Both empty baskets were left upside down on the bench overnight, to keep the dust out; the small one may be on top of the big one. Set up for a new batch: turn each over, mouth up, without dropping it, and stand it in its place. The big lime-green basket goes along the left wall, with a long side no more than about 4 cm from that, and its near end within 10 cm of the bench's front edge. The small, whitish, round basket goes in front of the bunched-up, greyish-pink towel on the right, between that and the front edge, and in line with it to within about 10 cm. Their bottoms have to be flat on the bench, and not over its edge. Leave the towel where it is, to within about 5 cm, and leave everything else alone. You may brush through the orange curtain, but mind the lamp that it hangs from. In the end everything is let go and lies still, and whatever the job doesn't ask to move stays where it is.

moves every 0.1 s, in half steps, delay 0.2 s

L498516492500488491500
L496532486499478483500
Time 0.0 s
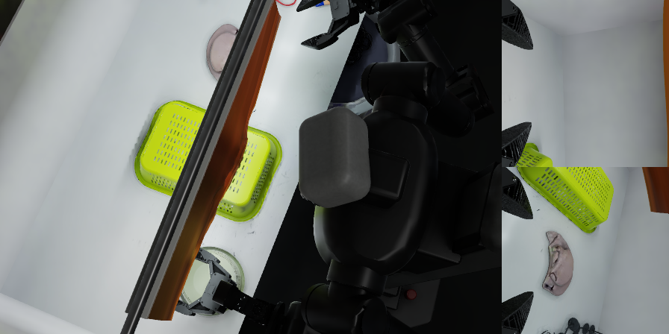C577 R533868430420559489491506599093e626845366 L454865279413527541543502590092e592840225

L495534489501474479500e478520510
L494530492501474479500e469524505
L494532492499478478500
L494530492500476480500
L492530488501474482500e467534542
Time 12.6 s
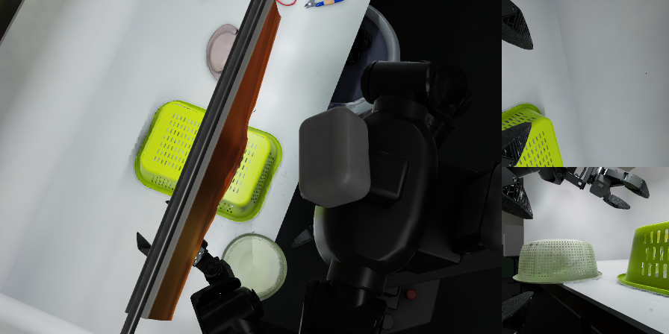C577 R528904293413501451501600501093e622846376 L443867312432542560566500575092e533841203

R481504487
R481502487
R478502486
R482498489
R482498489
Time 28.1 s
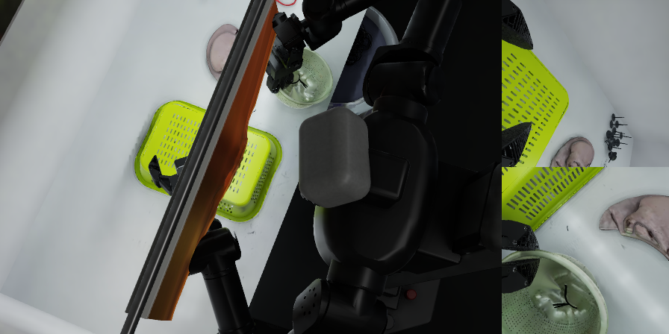C577 R523891396497599485588509547008e601797432 L457877357468551580594509532092e508846229

R506524504508494479493e402464497 L509506529498508501500
R499526503507496481493e423498496 L510506531498508501500
R498524501505498482493 L511504528500508500500
R498520501504496485493 L510504526498508501500
R497520503505496487493e460520494 L510506526496510502500
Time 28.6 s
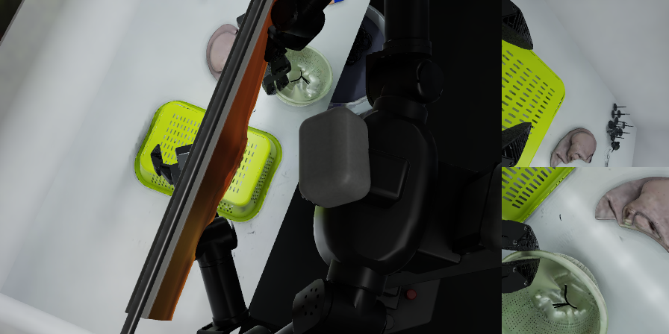C577 R523896398514599493586491550008e573776435 L459879364474552581596509525092e505845234

R496520502505498487493e472534497 L512506530498510501500
R496520500504500489493 L510506526498508501500
R497514499501500493504 L513506527498508501500
R500510500 L511504528498508501500
R500510500501500497500e508528503 L512506530496508502500
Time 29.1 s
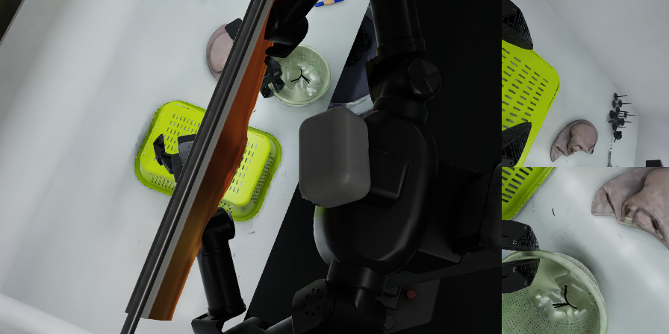C577 R523901399525597497584480551008e563780434 L461880370480554582598510517092e502844239

R500508500501498497490e511530504 L510504526497508503500
R501506497500500500514 L513504527498508501500
R500502500500500500505 L513506527498508501500
L513506529498510501500
Re517520503 L513506527498508501500
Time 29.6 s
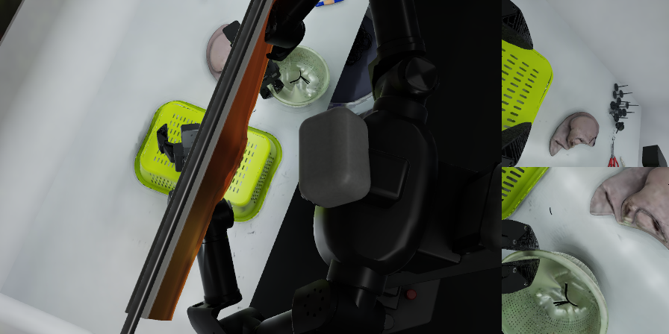C577 R522902399527596498583478551012e563785434 L464882376485555582599512510092e499843245

R502500499500500500517e520524504 L510506526496508502500
R501502497498502501517 L513504527496508502500
R501500497500500500513 L511504528499508503500
R500498500500500500505 L513506527498508501500
R500492500502500504517e522512505 L512508525496508502500
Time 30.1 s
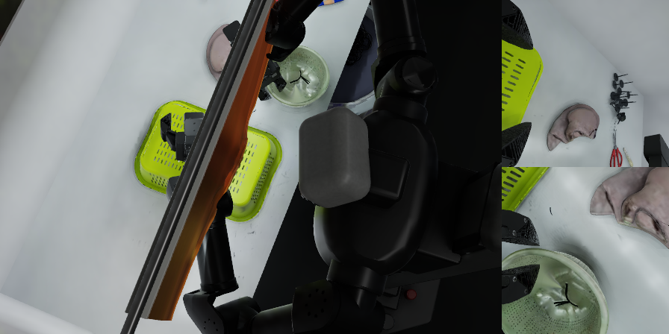C577 R522902399527596498583478551027e566787435 L467883383490557581599513503092e497841251

R496484500501500506516e533512505 L511504528496508502500
R497482497499500507512 L512506530498510501500
R496484500502500508505 L511504528499508503500
R500482500504500509507 L508506523499506503500
R501478497503500512506 L513504523498508501500
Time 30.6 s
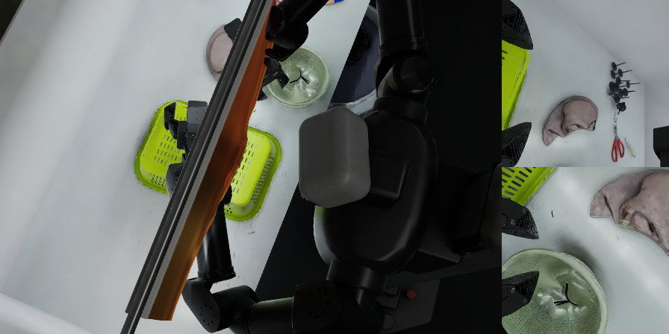C577 R522899399523597499584481551044e571789436 L469885389495559581599514495092e495839257

R503478497503500512505 L510506522496508502500
R504482498503500512500 L507504521498506501500
R505484497502500510500 L508502518498504501500
R506488499502500508500 L506502513
R504490500502500508500 L507502515500504500500e488486512
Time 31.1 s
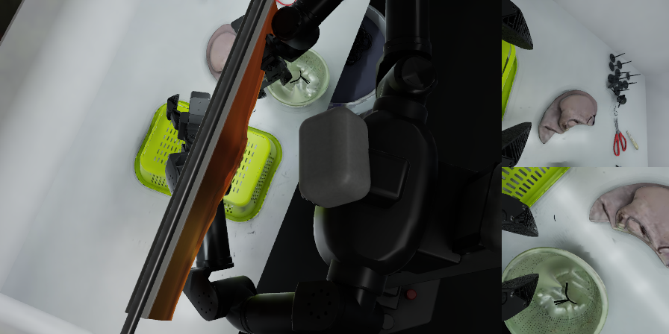C577 R522895399513599502586488550050e578788436 L471886394499560580598515490092e494838262

R506492499502500508500 L506504513498506501500e487484510
R508494498503500507500 L502504510
R507494497503500507500 L505502511
R507494497501500506500 L507502510500504500500
R508496498500500504500 L504502509
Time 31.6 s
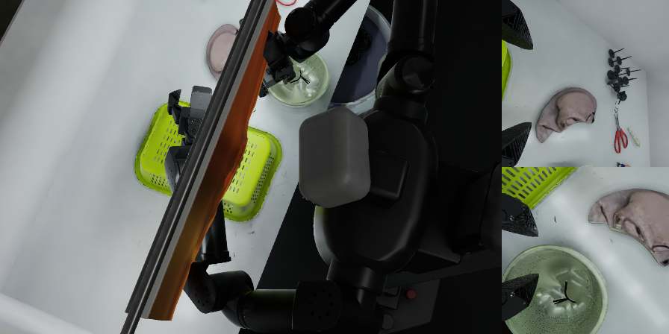C577 R522892399506600505586493550050e585788436 L473887397501561579598515487092e492835265

R506496499501500506500 L502500510
R505494497501500506500 L504502509498502501500e489486510
R507496497502500504500 L505500511e487484510
R505496497502500504500 L502500508499504503500
R505496497502500504500 L505502506
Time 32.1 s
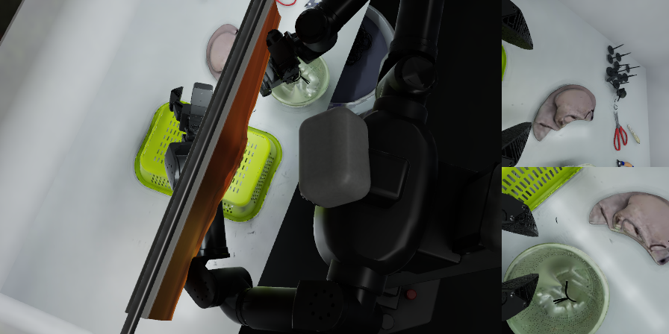C577 R524891399501600506586497550051e591789436 L474887399503562579598515485092e492834267

R508498498500500504500 L503502507
R508498498500500504500 L504500509500502500500
R508498498502500504500 L504500509498504501500
R507496497503500505500 L504502509
R507496497 L504500509
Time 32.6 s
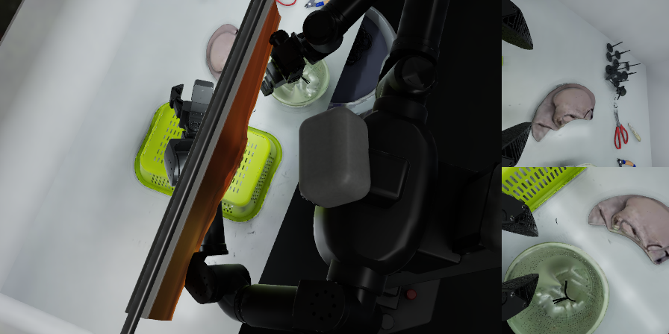C577 R524890399496600507587500550051e595790435 L474888400504562578597515483092e491832269

R507500497 L504500505e493490503
Le492490502
hold
hold
hold
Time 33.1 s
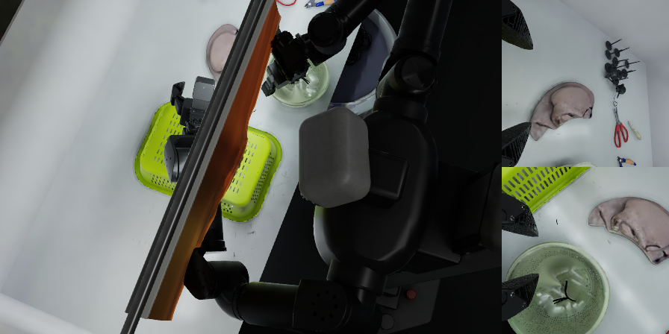C577 R525889398494600508587501550051e597790435 L475888402505563578597516481092e490831271

hold
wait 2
L498530496491502504500
L497562493480502509500
L501564493479502507500
L499552478485498505500
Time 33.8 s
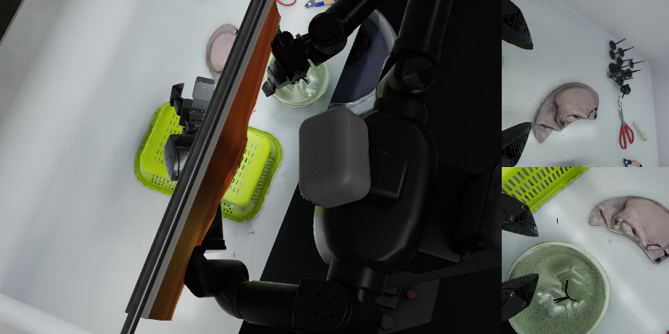C577 R525889398495600508587501550051e597790435 L474892401503566575597517481092e490830271

L485548458487494506500
L491532467491496504500
L491516458496494500500
L486510441499488498500
L480510439499488498500
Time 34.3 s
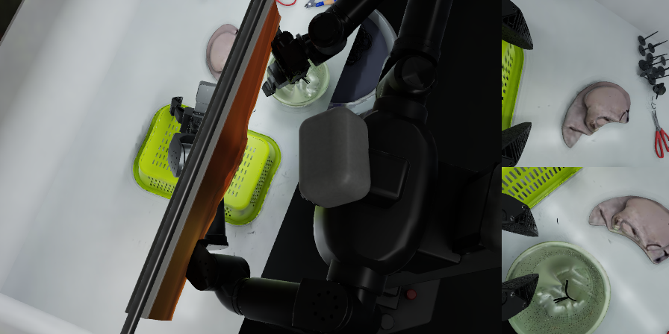C577 R525889398495600508587501550051e597790435 L472902395498574567596520481092e491831272

L486510436497486499500
L487504433499484498500
L490504441499486498500
L490506436499486498500
L494506430499484498500
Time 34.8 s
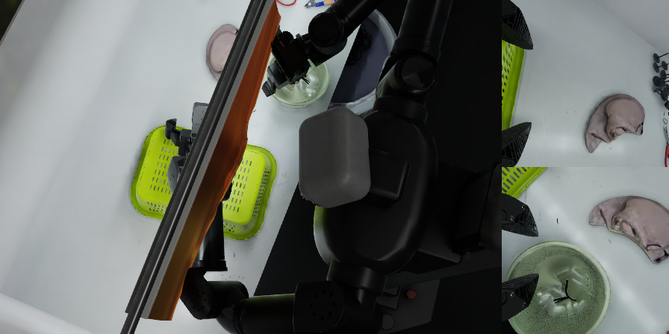C577 R525889398495600508587501550051e597790435 L467903380490574566598520493093e490834259

L493506437499486498500
L496508435499486498500
L497504431500484500500
L499506436499486498500
L503506435499488498500
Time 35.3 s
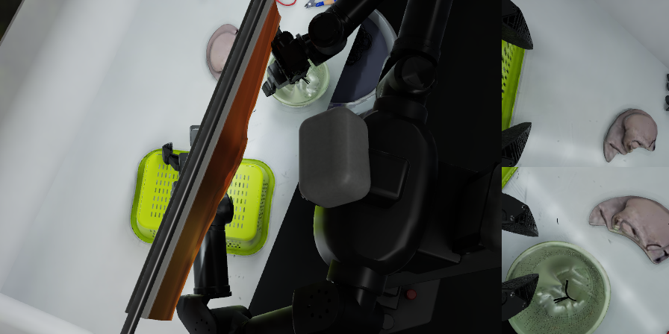C577 R525889398495600508587501550051e597790435 L464903365481574565598520506093e493837245

L502504428499484498500
L503508435499486498500
L507508435499486498500
L509506430499484498500
L509508434498486496500
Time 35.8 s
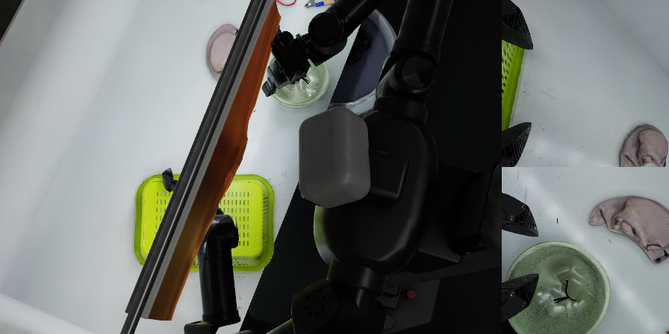C577 R525889398495600508587501550051e597790435 L463903349473573562596520518093e498839232

L510506445499490498500
L509506454497490499500
L509506463499492498500e528508476
L508504470499494498500e526508479
L509506472499494498500
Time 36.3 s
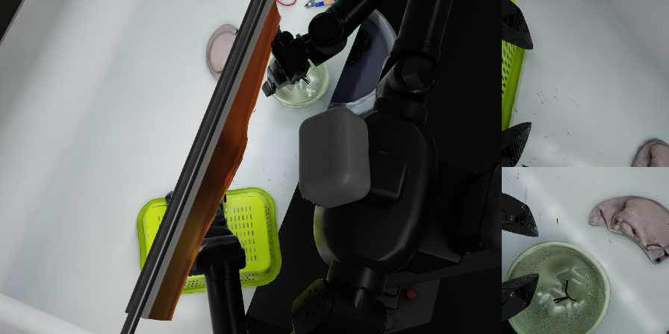C577 R525889398495600508587501550051e597790435 L464903336467574559594520528093e504839222

L507506477
L509506481499496498500
L507506481
L509506481499496498500
L506506480
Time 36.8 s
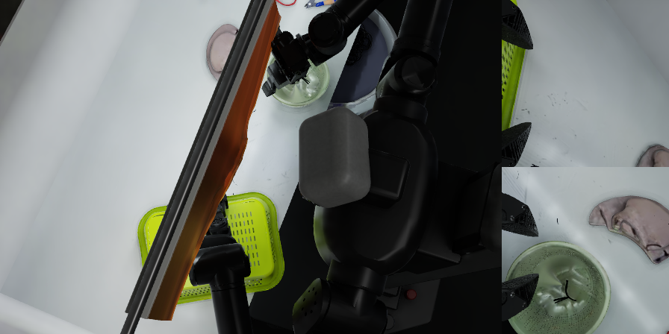C577 R525889398495600508587501550051e597790435 L465903331464574558593519532093e508840218

L507508486
L505508491
L506506495
L506506495
L505506496
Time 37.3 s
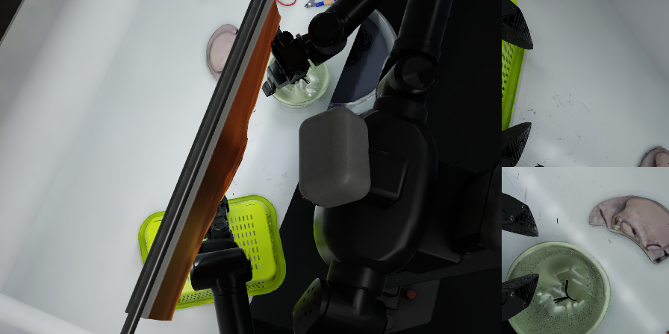C577 R525889398495600508587501550051e597790435 L465903329464573557592519534093e509839215

L505506496
L505506496
L505506496
L505506496
L505506496
L503506497
L502504499
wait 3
L483494515499484498500
L467486529500468496500
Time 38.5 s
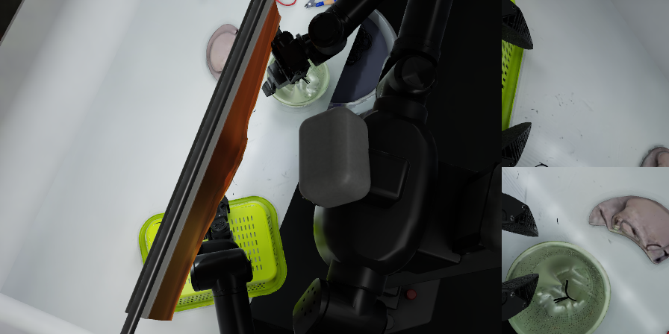C577 R525889398495600508587501550051e597790435 L466903328464574557592519534093e509840216

L446480525507466492500
L426478508511466490500
L439486493506476495500
L446488488507482497500
L439492478506480495500
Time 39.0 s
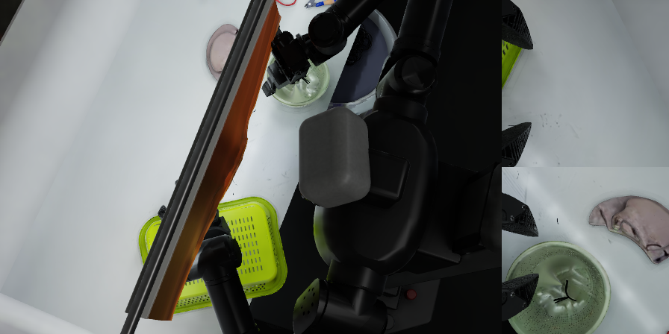C577 R525889398495600508587501550051e597790435 L456902330456576548583513555093e511846226

L424492469507476492500
L426492468507474492500
L423490463508472494500
L436488472507476497500
L455494461506472499500e524518513
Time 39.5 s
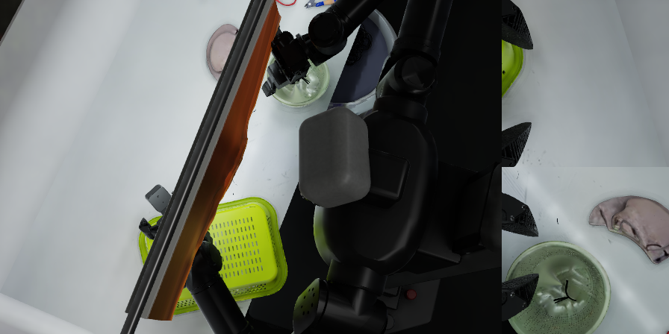C577 R525889398495600508587501550051e597790435 L442902323453577543571504570093e512847228

L471502452504466498500e541526512
L493506446504468498500
L506502451503472501500
L532500459503482501500
L552498469503492501500
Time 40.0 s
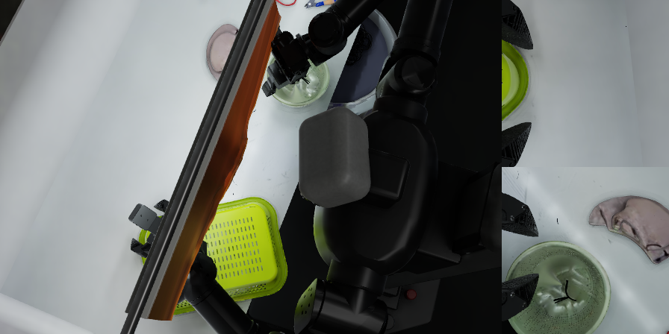C577 R525889398495600508587501550051e597790435 L434904311445577532551501586093e518851229

L563500471
L568498471
L553498477
L550498479
L554498475e555496472
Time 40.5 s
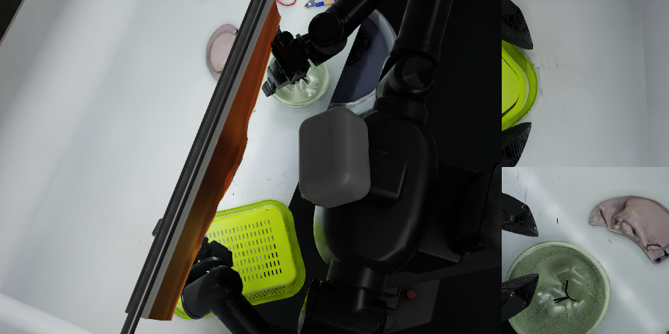C577 R525889398495600508587501550051e597790435 L448904303443577529546501589093e532852221

L550498479e551494476
L537498485
L516484492505496502500
L504470494509494505500
L491442500516490510500
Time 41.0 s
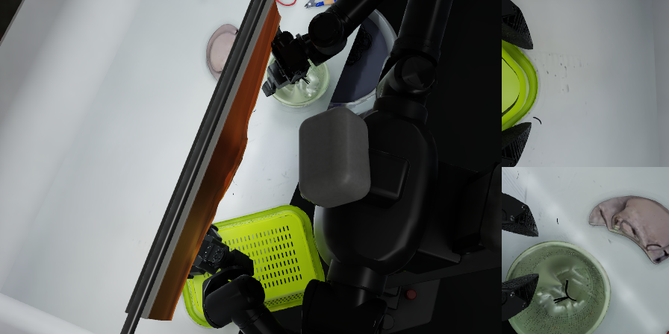C577 R525889398495600508587501550051e597790435 L459904298443577529546500589093e542851215

L486422504521486512500
L488432503518488511500
L489450501513490509500
L492474502506494504500
L494486501
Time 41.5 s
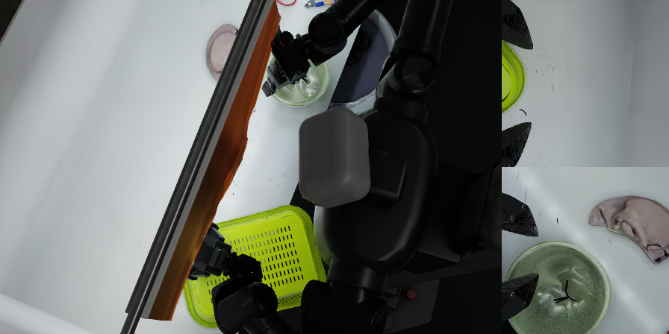C577 R525889398495600508587501550051e597790435 L459891299436569534539491592093e549850213

L492490502
L491490500
L492490502
L492490502
L492490502
L494490501
L493490499
L494492501
L496494500
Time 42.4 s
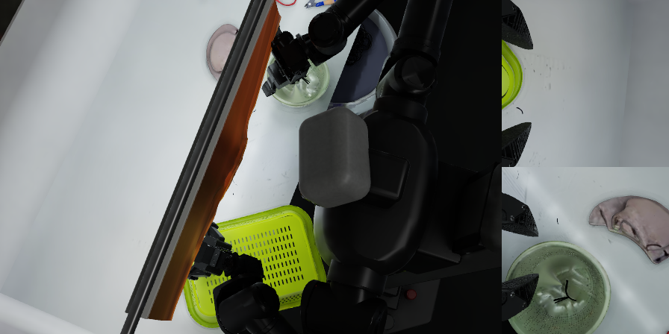C577 R525889398495600508587501550051e597790435 L458890299435568534538490592093e550850213

L496494500
L496494500
L496494502
L496494502
L496496502
L496496502
L496496502
L496496502
L496496502
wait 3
L525490488510494502500
L553482477521488501500
L567490473522488499500
L565490470520486500500
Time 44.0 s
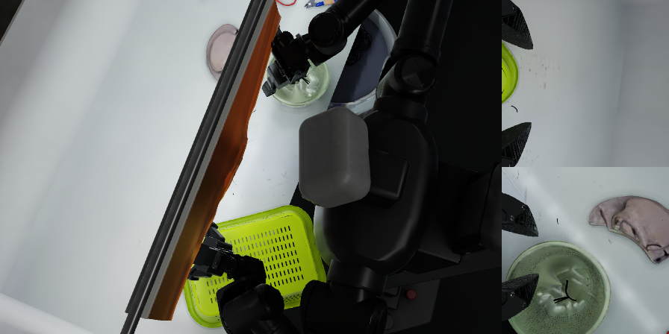C577 R525889398495600508587501550051e597790435 L460887298432564535535486593093e555848211

L570486470522486499500
L569490472521488497500
L566490471519486498500
L570488470522484499500
L569492477521488497500
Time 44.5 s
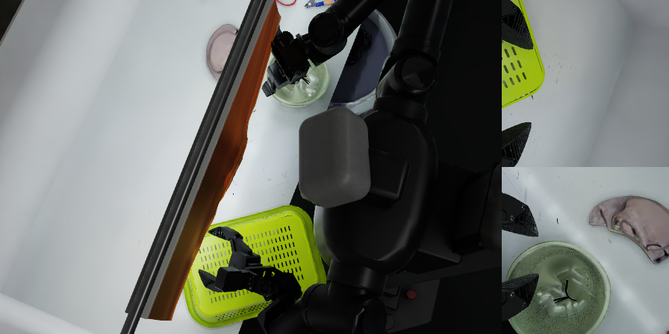C577 R525889398495600508587501550051e597790435 L474882291426555539524468592093e580834204

L570494474520488495500
L571488472523486498500
L569492472521486497500
L570500470520486495500
L569496468525486497500
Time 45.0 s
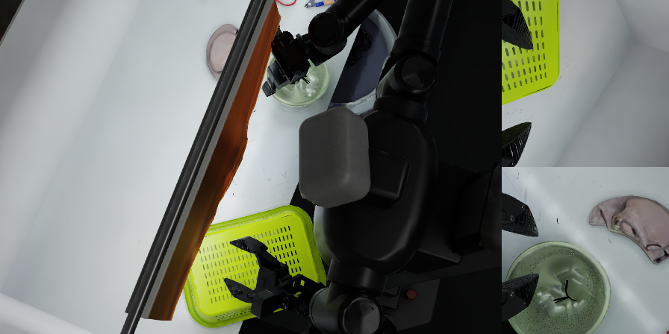C577 R525889398495600508587501550051e597790435 L489876285421546540514450585093e599814204

L561504470520490495500
L558510464521492497500
L560508459527492501500
L552516465522494499500e497470488
L551518463522496499500e491480485
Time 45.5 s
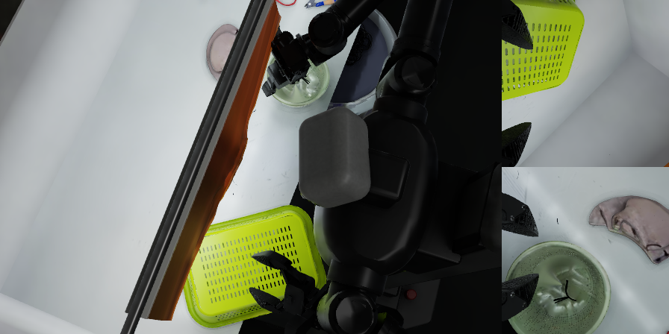C577 R525889398495600508587501550051e597790435 L503873278416536542507432573093e607798206

L555512461528496503500
L550518466519496498500
L548516467522496499500
L553508458529496502500
L548514465520498500500
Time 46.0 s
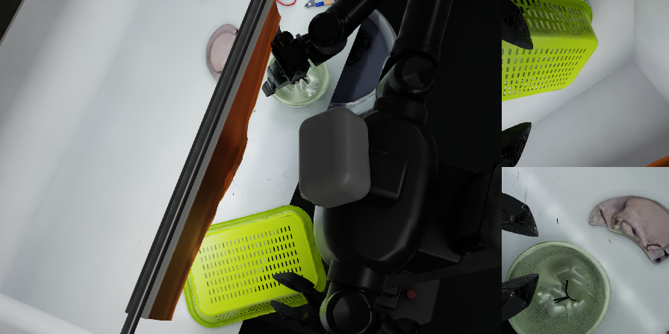C577 R525889398495600508587501550051e597790435 L514876268414525544505417556093e606793204

L547512467520496500500
L552510460528494503500
L544514466522496501500
L539520471524498500500
L544522466532496503500
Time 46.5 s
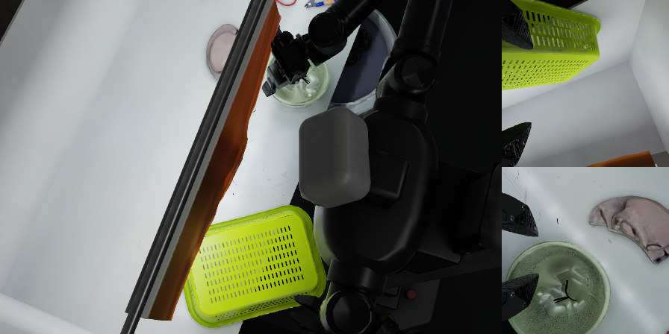C577 R525889398495600508587501550051e597790435 L526877258411512544505407536093e605794203

L538544472536496501500
L524558485538498500500
L510560493537500503500
L505558496529500502500
L502544499522498501500e490558520
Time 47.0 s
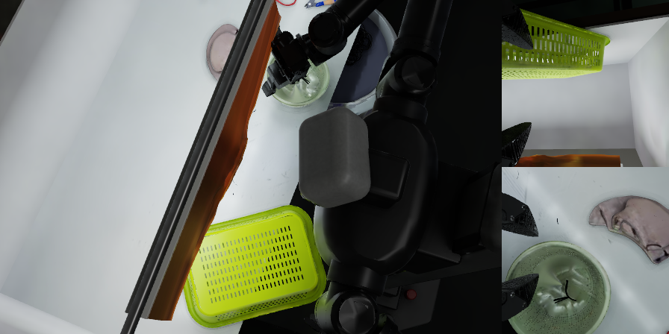C577 R525889398495600508587501550051e597790435 L535886252410497543505400505093e602805204

L504536498518498501500e491546519
L503532497516498501500
L501528497513500500500
L502522499513500499500
L502518499511500499500
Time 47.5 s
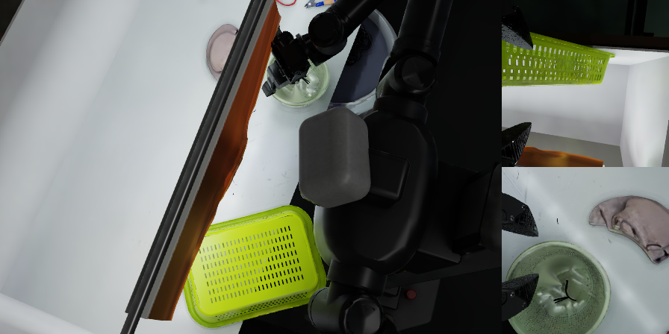C577 R525889398495600508587501550051e597790435 L536896252409489541506401486093e599819207

L502514499507500501500
L501512497506498499500
L501514497508498498500
L502514499509500500500
L500510500
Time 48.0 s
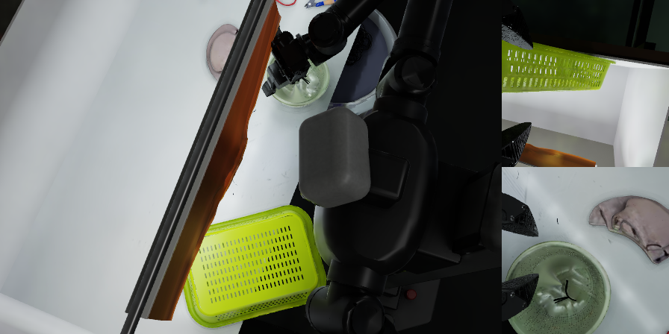C577 R525889398495600508587501550051e597790435 L536900251409486539506403478093e596824209

L499504498
hold
Le506500508
Le506500508
L500502496
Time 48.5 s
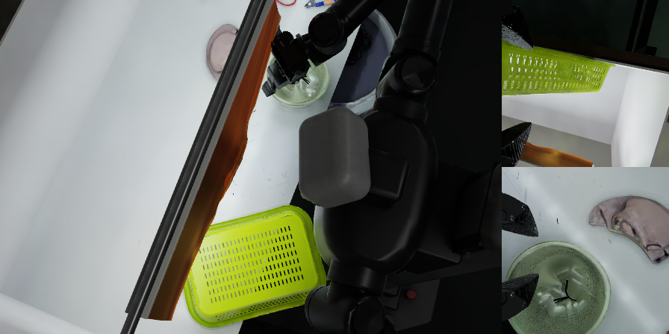C577 R525889398495600508587501550051e597790435 L536901252409484539506403475093e595827210

L503502497
hold
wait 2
L483510506
L467522513
L444516522
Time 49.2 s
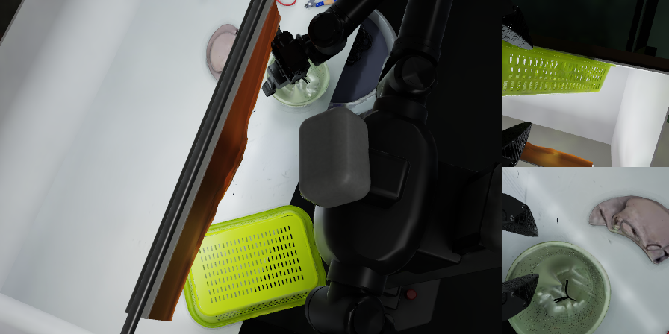C577 R525889398495600508587501550051e597790435 L536902252409485539506403475093e595827211

L433510527
L451500518
L448496517
L440500523
L443496520
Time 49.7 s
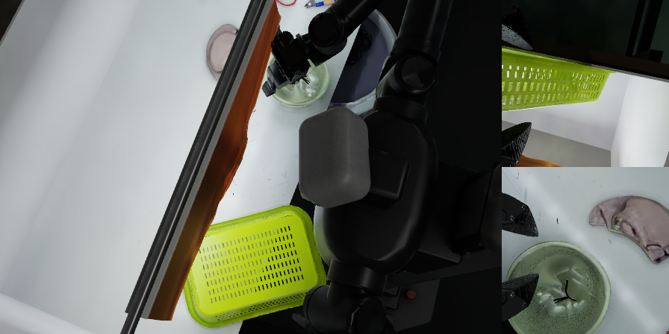C577 R525889398495600508587501550051e597790435 L524905257409485539505403475093e593832213

L450492516
L451492518
L460478514
L475466507
L490454502
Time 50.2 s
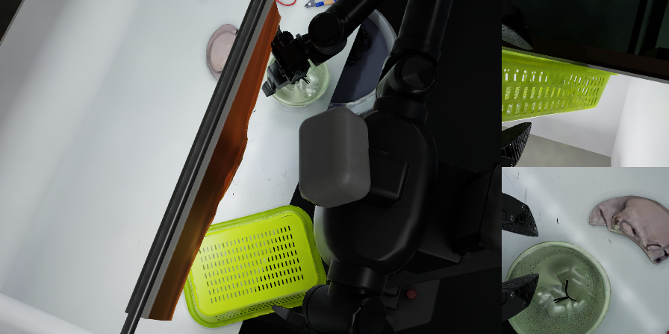C577 R525889398495600508587501550051e597790435 L512904262409485539506403475093e591833212

L498446501
L500430504
L499420507
L499422512501500502491
L499430512501500502491
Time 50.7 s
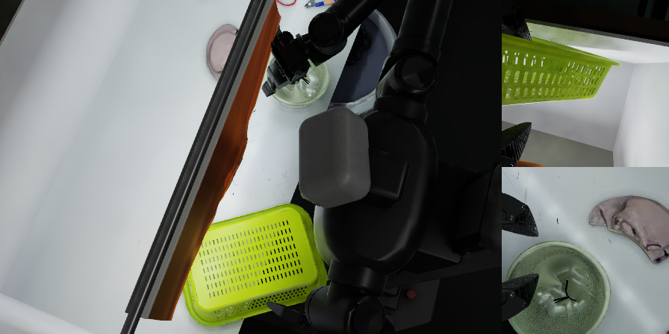C577 R525889398495600508587501550051e597790435 L510891264409485539506403476093e595825208

L500450513500500500472
L502468514500500500476e518478505
L501478517500500500461e516488510
L499480518500500500472
L498476523500500500460
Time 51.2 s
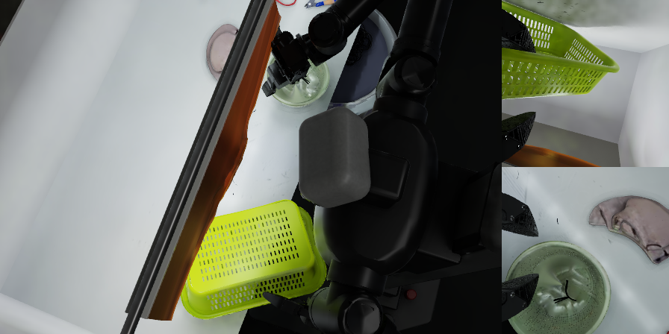C577 R525889398495600508587501550051e597790435 L510879268409484539506403476065e599816206

L497474528502500499472
L495456531502500499468
L494444534500500500480
L495432527503498501481
L499434518502498499486
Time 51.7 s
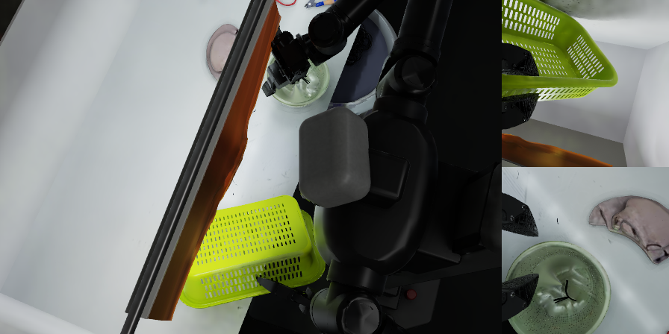C577 R525889398495600508587501550051e597790435 L508871274410484540506403476017e602813208

L500448509499500498489
L498458505502500499490
L501480502501500502490
L500490500
hold
